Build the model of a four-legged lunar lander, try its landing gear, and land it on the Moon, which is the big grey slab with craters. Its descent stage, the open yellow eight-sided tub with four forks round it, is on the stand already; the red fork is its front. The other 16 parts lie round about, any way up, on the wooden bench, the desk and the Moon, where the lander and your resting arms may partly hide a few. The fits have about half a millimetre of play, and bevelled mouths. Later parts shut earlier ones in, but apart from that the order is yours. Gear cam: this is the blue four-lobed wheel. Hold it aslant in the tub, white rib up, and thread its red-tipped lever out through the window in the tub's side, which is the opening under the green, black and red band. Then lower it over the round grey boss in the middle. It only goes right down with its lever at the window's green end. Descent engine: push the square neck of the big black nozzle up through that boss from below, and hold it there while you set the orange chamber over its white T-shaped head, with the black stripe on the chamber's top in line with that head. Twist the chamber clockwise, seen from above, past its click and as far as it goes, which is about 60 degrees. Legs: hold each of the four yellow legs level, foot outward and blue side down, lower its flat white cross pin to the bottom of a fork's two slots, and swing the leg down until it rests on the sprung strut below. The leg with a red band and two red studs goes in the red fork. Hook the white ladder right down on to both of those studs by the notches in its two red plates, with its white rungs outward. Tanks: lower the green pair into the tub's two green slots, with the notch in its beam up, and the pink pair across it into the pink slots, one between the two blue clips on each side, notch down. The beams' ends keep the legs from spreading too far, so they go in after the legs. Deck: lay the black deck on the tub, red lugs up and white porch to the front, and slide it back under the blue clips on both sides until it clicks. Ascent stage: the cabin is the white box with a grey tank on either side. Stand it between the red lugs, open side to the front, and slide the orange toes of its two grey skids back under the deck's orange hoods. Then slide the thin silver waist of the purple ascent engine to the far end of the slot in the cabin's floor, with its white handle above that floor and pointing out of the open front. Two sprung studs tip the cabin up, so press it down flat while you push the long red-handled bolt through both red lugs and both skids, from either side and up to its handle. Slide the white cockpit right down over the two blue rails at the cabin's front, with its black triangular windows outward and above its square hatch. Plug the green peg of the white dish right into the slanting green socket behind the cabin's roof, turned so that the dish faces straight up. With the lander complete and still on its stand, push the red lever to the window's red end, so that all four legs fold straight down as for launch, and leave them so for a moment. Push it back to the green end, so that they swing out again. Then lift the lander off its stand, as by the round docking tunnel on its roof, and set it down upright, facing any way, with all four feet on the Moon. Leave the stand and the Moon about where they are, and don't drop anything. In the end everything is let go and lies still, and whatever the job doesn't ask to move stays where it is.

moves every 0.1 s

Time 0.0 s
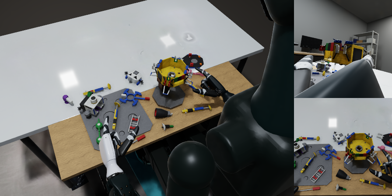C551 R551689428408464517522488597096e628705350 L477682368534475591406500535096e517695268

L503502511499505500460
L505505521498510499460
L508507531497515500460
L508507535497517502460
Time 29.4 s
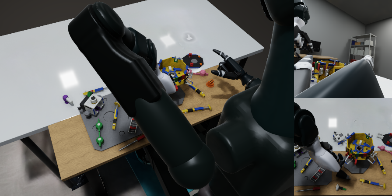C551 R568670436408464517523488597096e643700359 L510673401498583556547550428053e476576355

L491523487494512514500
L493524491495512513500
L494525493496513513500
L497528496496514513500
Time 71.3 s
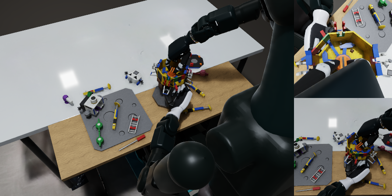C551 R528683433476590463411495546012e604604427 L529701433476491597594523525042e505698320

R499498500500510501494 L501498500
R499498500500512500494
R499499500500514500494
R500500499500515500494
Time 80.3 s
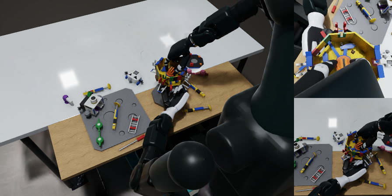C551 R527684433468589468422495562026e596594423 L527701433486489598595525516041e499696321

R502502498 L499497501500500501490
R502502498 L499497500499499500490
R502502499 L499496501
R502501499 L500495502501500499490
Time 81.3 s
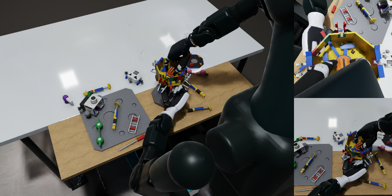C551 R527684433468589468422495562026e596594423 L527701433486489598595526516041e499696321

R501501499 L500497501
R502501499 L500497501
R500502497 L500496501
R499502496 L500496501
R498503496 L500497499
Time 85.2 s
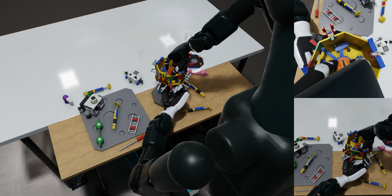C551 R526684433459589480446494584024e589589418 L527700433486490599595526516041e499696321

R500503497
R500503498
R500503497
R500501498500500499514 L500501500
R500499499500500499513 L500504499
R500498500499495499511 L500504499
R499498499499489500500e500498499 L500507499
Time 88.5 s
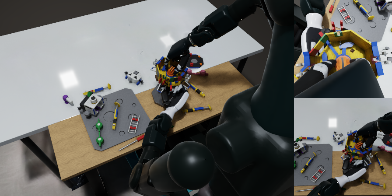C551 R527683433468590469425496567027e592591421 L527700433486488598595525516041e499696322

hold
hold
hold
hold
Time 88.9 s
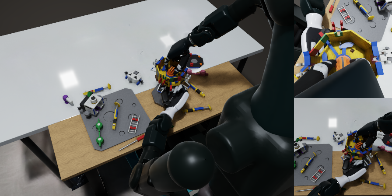C551 R527683433468590469425496567027e592591421 L527700433486488598596525516041e499696322

hold
L500500500500501500490
L500499499
L501498499500503500490
L502498499500504500490
L501498499500503500490
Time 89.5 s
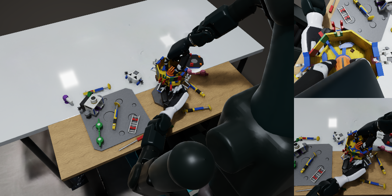C551 R527683433468590469425496567027e592591421 L527700433488488599596525515041e498695322

L501498500
hold
hold
hold
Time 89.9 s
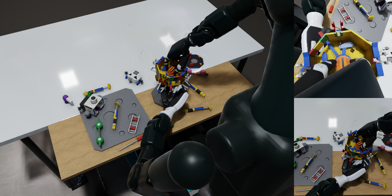C551 R527683433468590469425496567027e592591421 L527700433489488599596525514041e498695322

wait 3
R500499501
L501500500500499500490
L502500499500498500490
R500498500e507504504 L502500499
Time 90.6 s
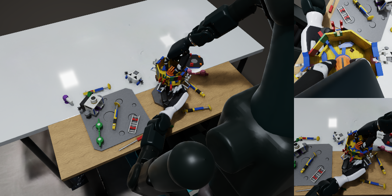C551 R526683433468590469425496566027e593591421 L527700433489489599596525514041e498695322

Re508504504 L500501500500497500490
R502501502
R504504502
hold
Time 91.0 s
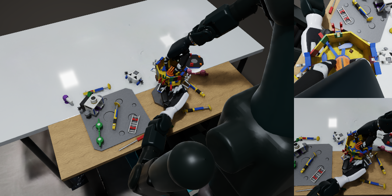C551 R526682434468589469426496567027e594592421 L527700433487489599596525515041e498696321

hold
hold
hold
hold
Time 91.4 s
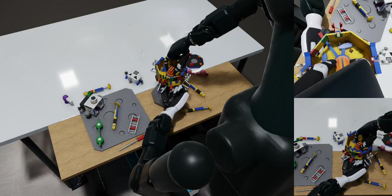C551 R526682434468590469425496567027e594592422 L527701433487489598596525516041e499696321

hold
R500500500500498500470
R500500500500496500470
R500499501500497501494
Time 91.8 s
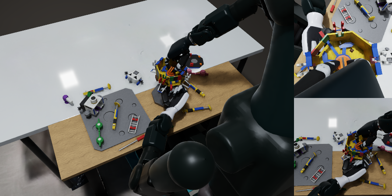C551 R527683434469590469424496565012e595592422 L527701433486489598595525516041e499696321

R499499501500497501494
R500499501500498501494
hold
hold
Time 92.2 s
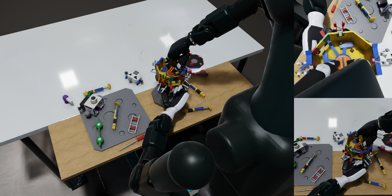C551 R527683434469590468423496563012e595593422 L527701433486489598595525516041e499696321

hold
hold
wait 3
R499501500500502500494
R500502500500503500494
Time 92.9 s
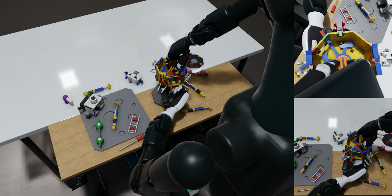C551 R527683434469589468423496563012e595593422 L527701433486489598595525516041e499696321

R500503499500503500494 L500499500500501500490
R501504499500503499494 L500498500
R501504498 L500498500
R501504498 L501497501
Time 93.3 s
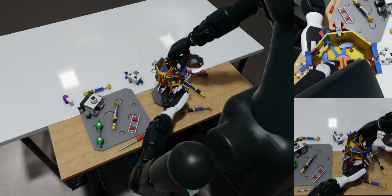C551 R527683434468589469424495565012e595593422 L527701433487489599596525516041e499696321

R501503499 L501496501
R501503499 L501495501
R501503499 L501495501
R501503500 L501495501
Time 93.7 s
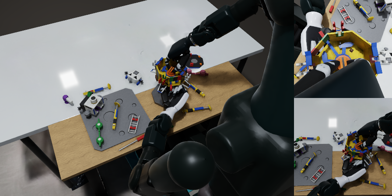C551 R527683434467589469425495565012e595593422 L527701433487490599595525515041e499696321

R501503500 L501495501
R501503499 L501495501
R501503499 L501495501
R501503500 L501495501
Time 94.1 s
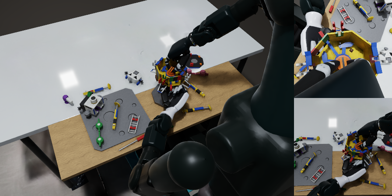C551 R527683434467589469425495566012e595593422 L527701433487490599595525515041e499696321

R501503500 L501495501
R501502499 L501496501
R501503499 L501496501
R501503499 L501496501
R501503499 L501496500
R501503499500501500494 L501496500
R501503499500504500494 L501497500
R501503499500506499494 L501497500
R501503498500507499494 L501497500
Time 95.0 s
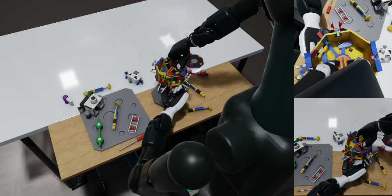C551 R527683434465589472429494570012e595592422 L527701433487491599595526515041e498696321

R501503498500507499494 L502497500
R501503498500507499494 L501497500
R500500500500500500494 L500500500
R500500500500500500494
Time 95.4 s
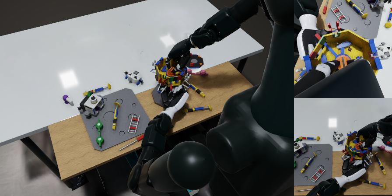C551 R527683434463589474433494574012e595592422 L527701433487491599596526515041e498696321

hold
hold
hold
hold
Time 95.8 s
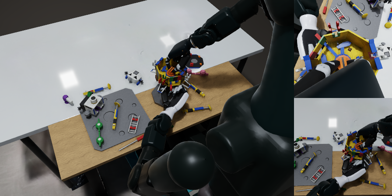C551 R527683434463589474433494574012e595592422 L527701433487490599596526515041e498696321

R500500500500497500494 L500501500
R500500500500493500494 L500502499
R501500500500493500494 L500503499
R501500500500496500494 L499504499
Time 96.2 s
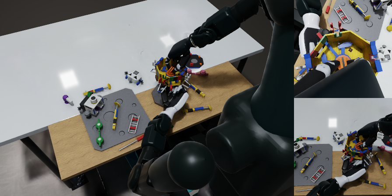C551 R527683434465589472429494570012e595592422 L527701433488490599596525515041e498696321

R501499501 L499504500
R501498501 L499504499
R501496501 L499504499
R500494500 L499504499
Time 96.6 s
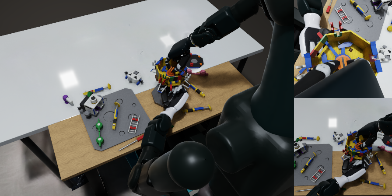C551 R527683434465589472428494569012e595592422 L527701433488489599596525515041e498696321

R500492499 L499504500
R500490499 L499504500
R500491500 L499505499
R500490501 L498506499
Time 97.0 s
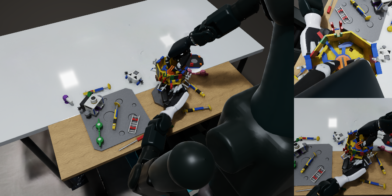C551 R527681434466590472428494569012e595591421 L527699433488488598596525515041e498696321

R500489501 L498507499497499501490
R500500500 L500500500500500500490
R500500500 L500500500
hold
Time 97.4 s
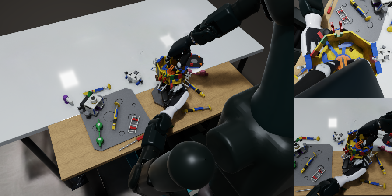C551 R527681434466590472428494569012e596590421 L527699433488487598596524515041e498696321

R500498499
hold
R500500499 L500502500
R500502499 L500503500500500499490
R500503499 L500505500501500498490
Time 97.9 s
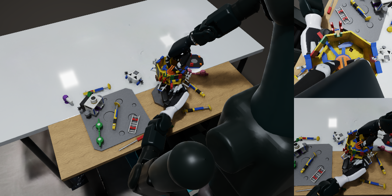C551 R527681434466590471428494569012e596591421 L527699433488486598596524515041e498696322

R500504499 L500506500
R500504499 L501505501500500498490
R500504499 L501503501501500498490
R500504499 L501500501
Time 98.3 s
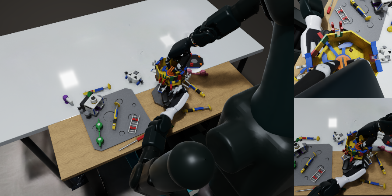C551 R527682434465589471428494569012e595592422 L528700433488485598597521515041e499696322

R501503499 L500499501
R501503499 L500498500
R501503498 L500498500
R501503498 L500498500
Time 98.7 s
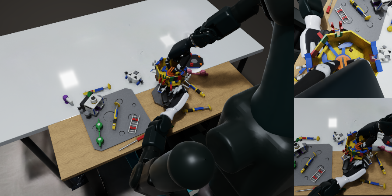C551 R527683434465589472428494569012e595592422 L528701433487486598596521515041e499696322

R501502498 L499497500
R501502498 L499497500
R501502498 L500497500
R501502499 L500497500
R501502499 L500497500
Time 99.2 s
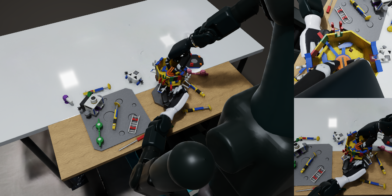C551 R527683434465589472428493569012e595592422 L527701433487486598596521515041e499696322

L500498500
L500498500
L501498500
hold
R500502499499500498494 L501498501
R500502499 L500497501
R500502499499500497494 L500497501
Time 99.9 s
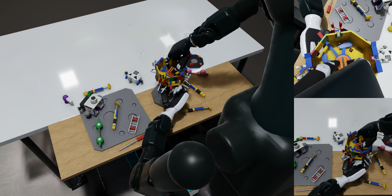C551 R527683434466590472428495569012e595592422 L527701433487487598597521515041e499696322

R501503499498500497494 L501496501
R501502499 L501497501
R501502499 L501497501
R501503499 L502497501
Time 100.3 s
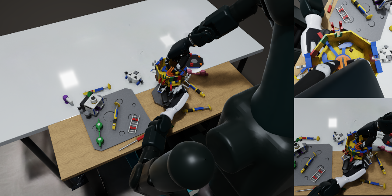C551 R527683434468590471427496569012e594592422 L527701433488487598596521515041e499696322

R501503499 L502497501
R501502499 L501497501
R501502499 L501497501
R501502499 L501497501
R501503499 L501497501
R501502499 L501497501
R501502499 L501498500
R502503498 L501498500
R502503498 L500498500
R502502498499502499494
R502503498499504499494
R502503498499506499494
R501503498500506499494
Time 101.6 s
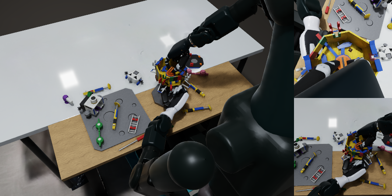C551 R526683434466590472432496573012e594592421 L527701433488487598596522515041e499696322

R502503498500506499494
R502503498499507499494
R502503498499508499494e490493494
R502503498499509499494e487491492
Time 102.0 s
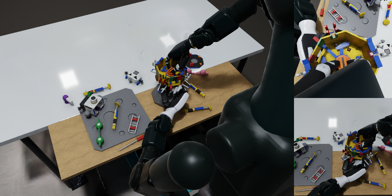C551 R526683434462589475440496580012e592591420 L527701433488487598597521515041e499696322

R501502497500508498494
R501502497500509498494
R501503497500510498494
R501503497500511499494e482492489
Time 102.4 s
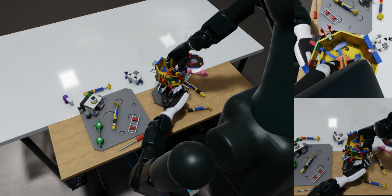C551 R526683434459589481452497588012e589589418 L527701433488487598597522515041e499696322

R501503498500512499494e479490486
R501502497500511498494
R501503497500511498494
R501503497500511498494e481494487
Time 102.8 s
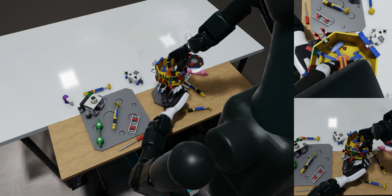C551 R526683434456589488468497595012e584586415 L527701433488487598597521515041e499696322

R501503497500507498494e484494488
R501503497
R501503497
R502503497
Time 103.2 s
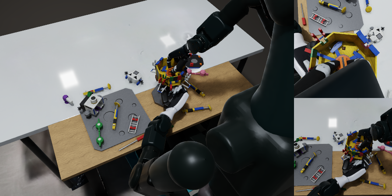C551 R526683434456590491472496596012e580585412 L527701433488487598597522515041e499696322

R502503497
R502503497
R502503497
R502503497
R502503497499506499494 L500500500
R501502497499512499494 L500501499
R501502498499515499494 L500502499
R501502497499516499494e477494481 L499503499
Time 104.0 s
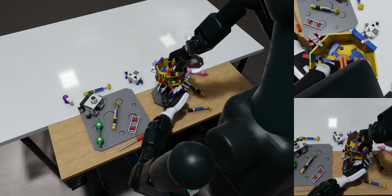C551 R526683434454589497490498599012e577584410 L527701433488486598597521515041e499696322

R500502497500515499494e475494479 L499503499
R500502497501513498494 L499503500
R500503496500512498494 L499503500
R500503497500511498494e481499483 L499503500
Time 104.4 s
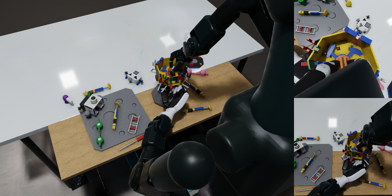C551 R526683435455589507510497599012e570583404 L528701433488486598597521515041e499696322

R499502497499510499494e481498482 L499503500
R499502496500509499494 L499502500
R499502496500508499494 L499502500
R499502496499507499494 L499502500
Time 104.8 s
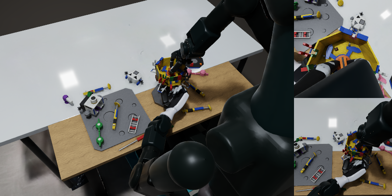C551 R526683435457589513523497597012e565583400 L528701433488486598597521515041e499696322

R499502496499507499494 L499502500
R500502497499507499494e490501490
R499502497499507500494
R499502496499507500494
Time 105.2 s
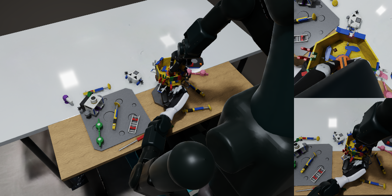C551 R526683435458589517532497595012e563583397 L528701433488486598597521515041e499696322

R500500500500500500494 L500500500
R500500500500500500494
hold
hold
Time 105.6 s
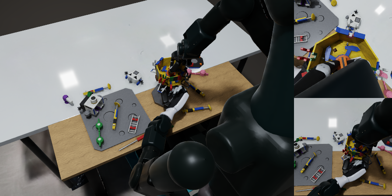C551 R526683435459589517533497595012e562583397 L528701433488486598597521515041e499696322

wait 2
L500502500
L500504499
R500499500 L499506499
R499499500 L499507499
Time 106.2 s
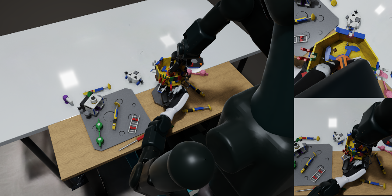C551 R526683435459589517533497594012e562583396 L528701433488485598597521515041e499696322

R499498501 L499508499
R499498501 L499509498
L499509498
L498509499e496499500
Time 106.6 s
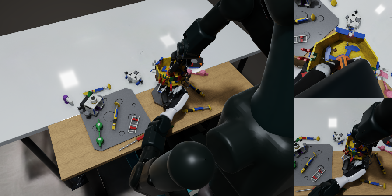C551 R526683435459589517533497594012e562583396 L528701433488484598597520515041e499696322

L498509499e496499500
L498509499
L497508499
L497508499
L498508499
L498508499
L498507499
L499505499
L500504500
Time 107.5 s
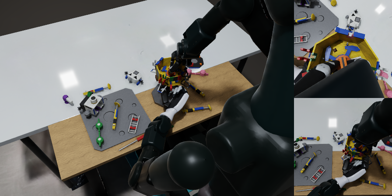C551 R526683435459590517533497594012e562583396 L528701433488484598597520515041e499695323

L500503500
R500500500500500500522 L500503500500500500525
R500500500500500500522 L499502500500500500525
R500500499500500500514 L499502500499500500520
R499500500500499500505 L499499500500500500506
